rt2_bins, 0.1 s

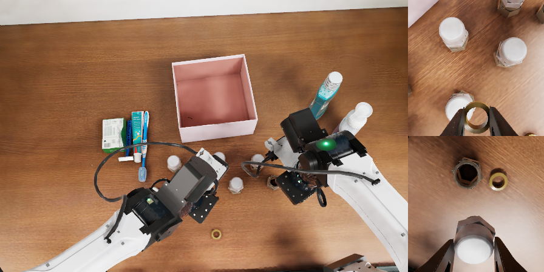R 209 -179 95, 0 0 -100, 55 -83 0, 31. L 214 25 98, 39 -34 -85, -65 -76 0, 19. Camera 18 17 894, 37 0 -93, -4 -100 -2

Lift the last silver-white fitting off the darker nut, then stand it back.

0 130 116 129 128 127 127 203 130 117 128 127 127 124 234
